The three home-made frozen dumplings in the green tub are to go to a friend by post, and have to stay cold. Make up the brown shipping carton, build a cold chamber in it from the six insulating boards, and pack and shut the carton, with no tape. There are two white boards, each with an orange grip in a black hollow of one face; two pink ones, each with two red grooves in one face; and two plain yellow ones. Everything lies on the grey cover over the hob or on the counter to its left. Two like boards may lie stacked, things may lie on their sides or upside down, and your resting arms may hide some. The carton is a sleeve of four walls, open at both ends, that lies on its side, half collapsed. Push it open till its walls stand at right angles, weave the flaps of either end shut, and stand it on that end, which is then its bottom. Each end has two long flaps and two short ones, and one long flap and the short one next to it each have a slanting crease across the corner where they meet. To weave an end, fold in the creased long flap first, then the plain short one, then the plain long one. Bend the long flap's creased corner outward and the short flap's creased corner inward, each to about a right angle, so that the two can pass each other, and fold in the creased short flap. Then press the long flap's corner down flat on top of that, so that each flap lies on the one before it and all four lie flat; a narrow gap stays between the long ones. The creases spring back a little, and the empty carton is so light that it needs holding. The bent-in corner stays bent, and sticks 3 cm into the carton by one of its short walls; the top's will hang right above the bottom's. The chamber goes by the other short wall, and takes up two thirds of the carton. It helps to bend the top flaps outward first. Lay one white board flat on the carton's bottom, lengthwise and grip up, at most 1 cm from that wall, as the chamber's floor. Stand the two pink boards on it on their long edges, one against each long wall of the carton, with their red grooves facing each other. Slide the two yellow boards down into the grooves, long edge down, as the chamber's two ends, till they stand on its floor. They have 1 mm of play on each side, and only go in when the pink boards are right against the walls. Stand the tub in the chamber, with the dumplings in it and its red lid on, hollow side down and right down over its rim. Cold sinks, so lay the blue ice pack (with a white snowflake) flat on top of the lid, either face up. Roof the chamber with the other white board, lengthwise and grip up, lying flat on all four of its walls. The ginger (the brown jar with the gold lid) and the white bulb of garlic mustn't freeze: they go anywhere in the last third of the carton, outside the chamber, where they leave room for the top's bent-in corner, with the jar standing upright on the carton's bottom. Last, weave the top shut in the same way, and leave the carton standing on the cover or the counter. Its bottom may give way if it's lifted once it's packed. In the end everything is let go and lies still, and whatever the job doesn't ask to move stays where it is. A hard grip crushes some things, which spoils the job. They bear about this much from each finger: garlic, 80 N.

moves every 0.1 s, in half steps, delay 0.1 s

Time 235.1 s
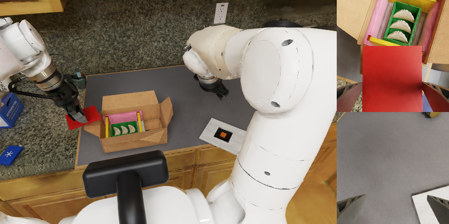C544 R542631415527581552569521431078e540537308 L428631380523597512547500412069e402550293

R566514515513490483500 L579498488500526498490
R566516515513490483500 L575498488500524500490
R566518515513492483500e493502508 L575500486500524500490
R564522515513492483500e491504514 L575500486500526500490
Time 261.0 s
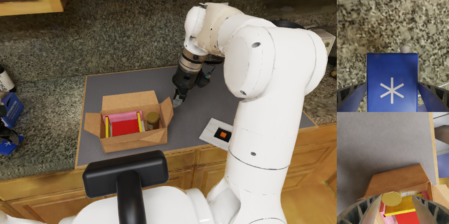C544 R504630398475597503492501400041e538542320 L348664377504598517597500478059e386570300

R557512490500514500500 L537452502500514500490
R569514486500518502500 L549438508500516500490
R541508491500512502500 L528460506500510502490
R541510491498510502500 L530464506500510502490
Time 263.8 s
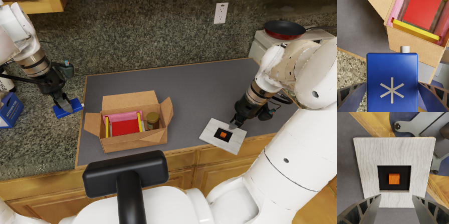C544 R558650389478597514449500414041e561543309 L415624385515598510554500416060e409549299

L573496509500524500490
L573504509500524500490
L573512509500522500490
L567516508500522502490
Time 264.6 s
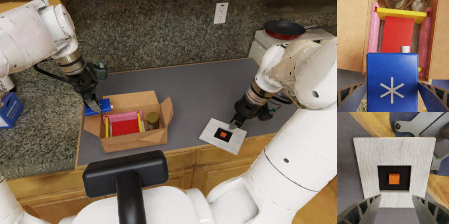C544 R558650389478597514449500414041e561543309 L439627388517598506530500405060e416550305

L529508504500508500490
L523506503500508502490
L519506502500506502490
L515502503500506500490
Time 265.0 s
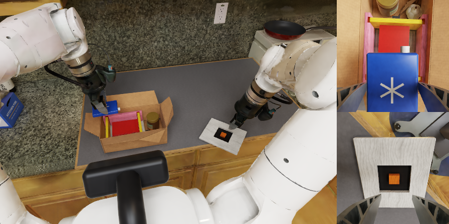C544 R558650389478597514449500414041e561543309 L444629388517598505525500403060e418550307

L515504501
L515504501500504500490
L515504503500506502490
L511504502
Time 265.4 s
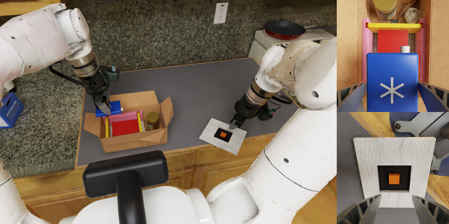C544 R558650389478597514449500414041e561543309 L447629389517598504522500402060e419550308

L504500501
hold
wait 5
R495528505 L519518504
R490558510500498498500 L537534509502500498490
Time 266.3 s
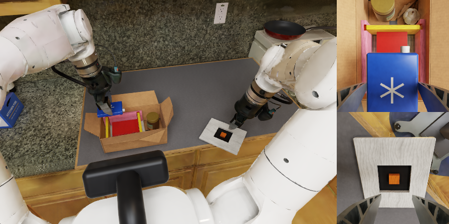C544 R558650390478597514449501414041e561544310 L448630389517599504521501402060e420551309

R487568507 L542542506
R487568505 L527550501
R489566504 L518554500
R489546498 L509540496
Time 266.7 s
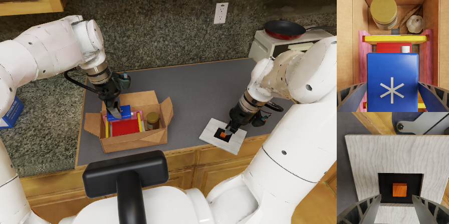C544 R556662392479597514450502414041e563547316 L454638391517598505520502402060e421552312

R495518497 L504536497
R498504498 L502536500
R498502500 L501540496e482516512
L499524496e483512508
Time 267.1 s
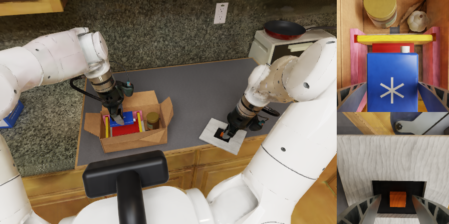C544 R555666392479597513450501414041e563548318 L455645391517598505520501402060e421554314

L502518498
L502518498
L499520496
L499518496
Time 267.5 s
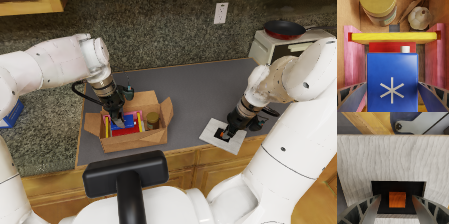C544 R555666392478597513450501414041e563548318 L455649391517598505520501402060e419556315

L500516498
L500516498
L500516498
L500512498
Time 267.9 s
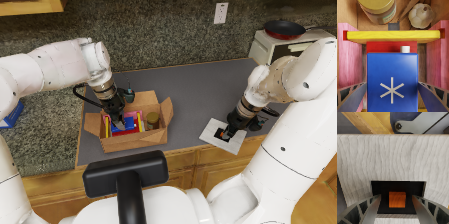C544 R555666392478597513450501414041e563548319 L455652391517598505520501402060e418557316

L500506498
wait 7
R500504500
R500506500
R500508500
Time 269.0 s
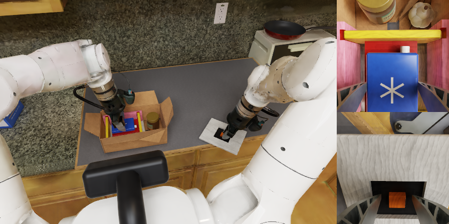C544 R555667392478597513449500414041e563548319 L456653391518598504520501402060e418557316

R500510500
R500510498
R500510498
R498510498
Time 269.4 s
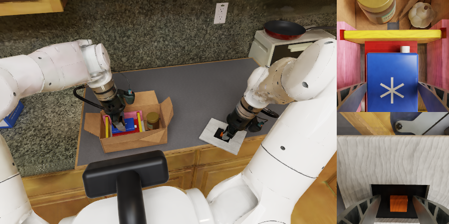C544 R555668392478597514449501414041e564549319 L456653391518598504520501402060e418557316

R500500500
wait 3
R500500498500500500460 L500500500500500500514
R500500498500500500460 L500500500500500500509
R500500498500500500475 L500478500500500500507
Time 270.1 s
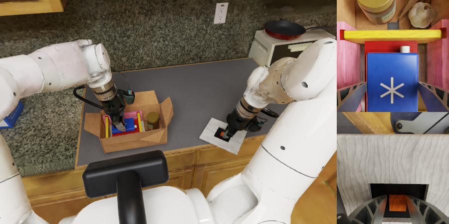C544 R555668392478597514449501414023e564549320 L456653391518598504520501402064e418557316

R500500498500500500482 L500456500
R500500500500500500482 L499432504
R500500500500500500482 L497430507
L499438506
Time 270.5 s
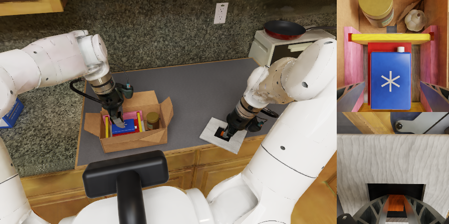C544 R555668392478597514449501414020e564549320 L455645390518598503521499402068e419555314

L501464504e499498496
L501470504e498500498
L504470501
L500470502
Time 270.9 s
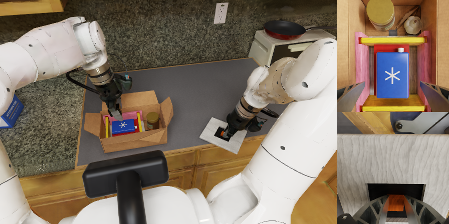C544 R555668392478597514449501414020e564549320 L455637390518598504520500402068e419554313

L500472502
L502476502
L502480502
L500482502
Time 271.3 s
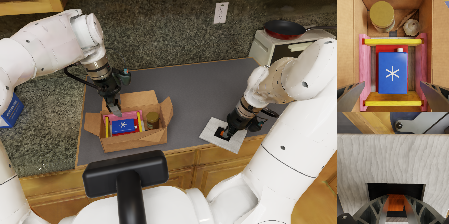C544 R555668392478597514449501414020e564549320 L455633390518598504521500402068e420553312

L501482504
L500482502
L502486502
L500490502
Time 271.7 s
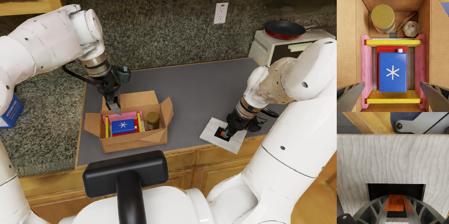C544 R555668392478597514449501414020e564549320 L455630390518598504521500402068e421553312

L500494502
L500496502
hold
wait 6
R498472498 L472498504502500500460
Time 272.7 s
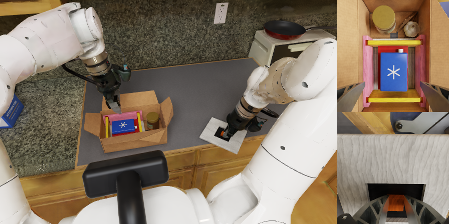C544 R555668392478597514449501414020e563549319 L455629391518598504521500402068e420552311

R496444499 L442498508506500499460
R495426505504498499490 L423498512507498496460
R500446508 L448500507504498497465
R493448506504496497490 L448502507504498499477
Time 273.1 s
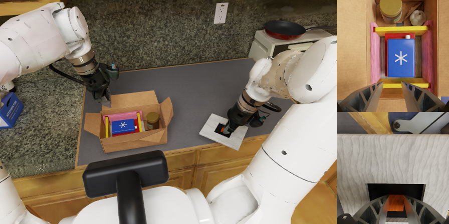C544 R554659391477597513450500413020e562546315 L445628392519598508520504402014e415553309

R484440499502494498490 L438502509506498499495
R480426504504492499490 L420500510508496498500
R489450506504496499490 L450502506
R489450504504496497490 L450502506504498497500
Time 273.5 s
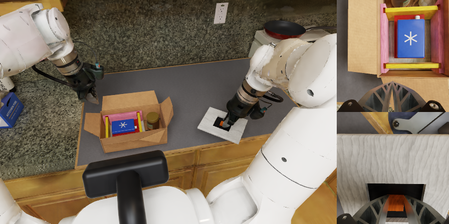C544 R551649390477597512453500412020e559543310 L434628394519597512521508402000e410554307

R482440500504492497490 L438502509505498497500
R478426503506490499490 L421504512508496498500
R489450504504496499490 L448506507
R482454502504494497490 L450504506504498497500
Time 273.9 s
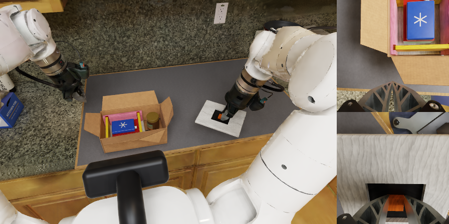C544 R547639389477596512457501410020e557540306 L422628396520597517521512403000e404555305

R468448494504490497490 L437504509505498497500
R462436496506488499490 L420506510505496497500
R478456501504494499490 L448506507
R467466497504492499490 L478506503
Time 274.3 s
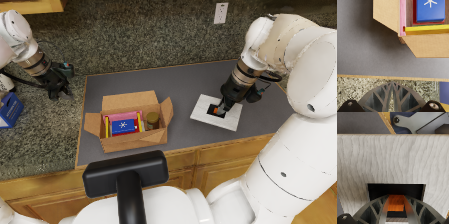C544 R541630388476596512463502407020e554539303 L411628398521595521521516404000e400558304

R447466489504488499490 L496506499
R438462486504484499490 L500504498
R438476484504484497490 L500504498
R431486484505484497490 L500504498
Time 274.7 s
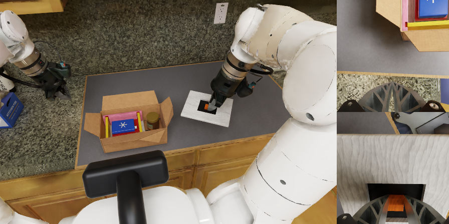C544 R531624385475596511471504404020e550537300 L409628398521595521522516404000e400558304

R431492484506484499490 L500504498
R434492485504484499490 L500504498
R433496483504484499490
R431496484504484497490
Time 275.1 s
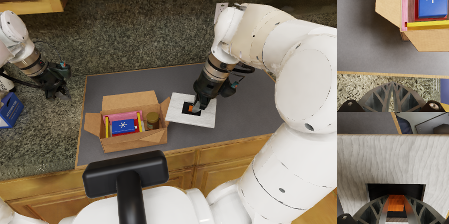C544 R517623381474596511482506402020e547536297 L409628398522595521522516404000e400558304

R433498483504484497490
R431498484506484499490
R433502483504484499490 Le510492498
R431502484504484499490 Le510490498
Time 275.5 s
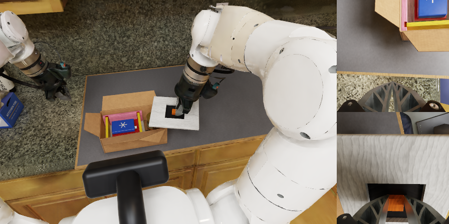C544 R503623378473596510494509401020e542535296 L409628398522595520522515404000e400558304

R431504484504484499490
R433506483504484497490 L500496502
R433510483504484497490 L502498502
R433512483504486499490e484500512
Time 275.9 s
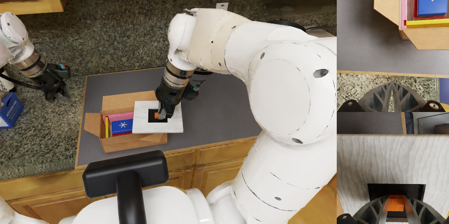C544 R489624374473596509505511401020e538535296 L409629398522596520522515404000e400558304

R438512486504486499490e486502513
R461506490502492500490
R468506494502494500490
R466504495502492500490
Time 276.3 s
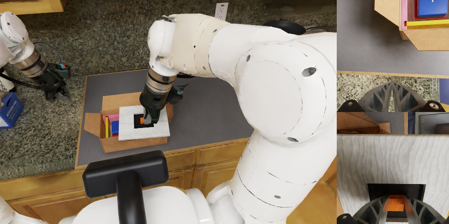C544 R479626371472596508513512402020e535535297 L409628398522596520522515404000e401558304

R466506495502492500490 Le510492498
R473504497 Le510490498
R477502499502496500490
R482500500
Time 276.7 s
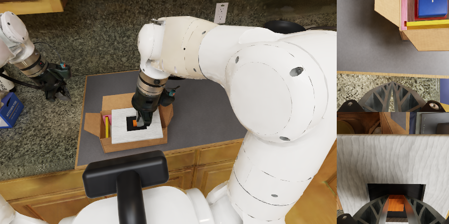C544 R473627369472596508517513402020e533535298 L409628398522596520522515404000e402557305

R482500500502496500490
R484500499
R484502499502496500490
R484500499
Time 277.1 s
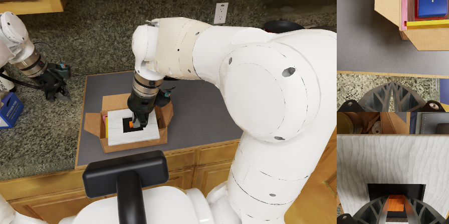C544 R470628368472596508520513403020e531535299 L409629398522596520522515404000e402557305

R488500500
R493498504
R497498505
R497498505
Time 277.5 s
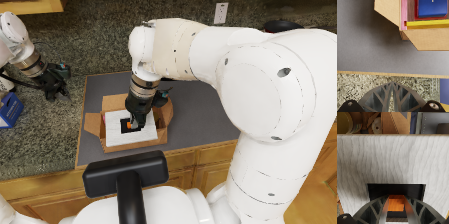C544 R469628368472596508521514403020e531535299 L409629398522596520522515404000e402557305

R496498503
R496498503
R496498503
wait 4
R487506525
R474514552
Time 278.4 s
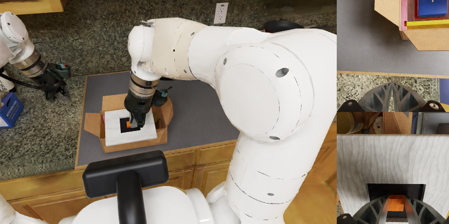C544 R468628369472596508521514403020e530535300 L409628398522596520522515404000e402557305

R471518557
R471520557
R470520561498498498490
R473520557
